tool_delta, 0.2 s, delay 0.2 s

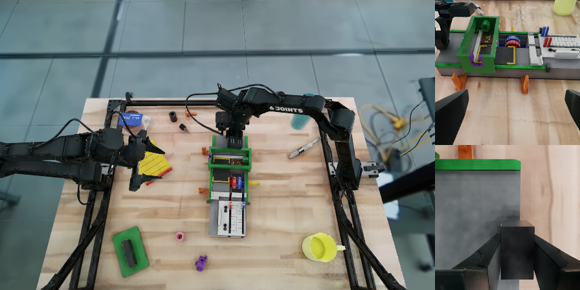R 47 863 446, -26 96 1, 4 0 100, 22. L -188 741 271, 84 54 1, 1 0 -100, 80. Camera 937, -1 91 42, 100 1 0

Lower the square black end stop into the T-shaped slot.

R499500505501500499478 L500500500500500500501
